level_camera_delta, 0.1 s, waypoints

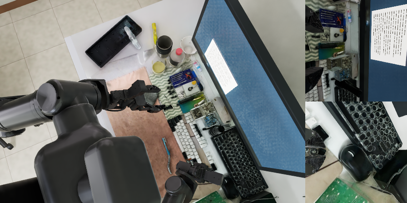R 291 1171 -121, 59 79 -18, -29 -1 -96, 14. L 36 982 229, 79 59 16, 27 -11 -96, 69. Camera 1199, 0 98 21, 100 0 0

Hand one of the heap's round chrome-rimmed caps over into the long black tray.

R492471512500500500486 L498492506483498498460
